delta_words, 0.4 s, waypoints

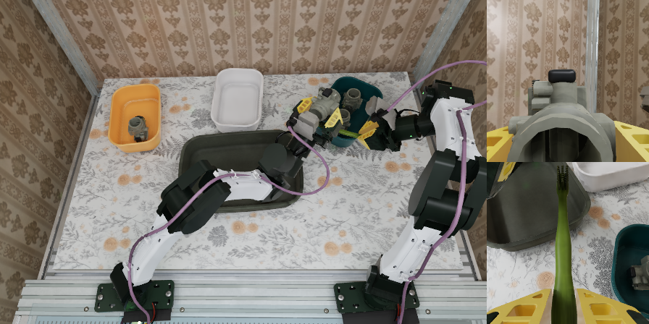R 274 761 512, -76 60 22, 33 6 94, 16. L 169 685 550, 54 -46 71, 77 -6 -63, 59. Camera 956, -4 86 50, 100 5 0

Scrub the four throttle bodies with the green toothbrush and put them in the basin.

R left 1 up 6 away 1 tipaway 1 tipleft 2 close 16 L left 1 up 3 tipaway 0 close 41
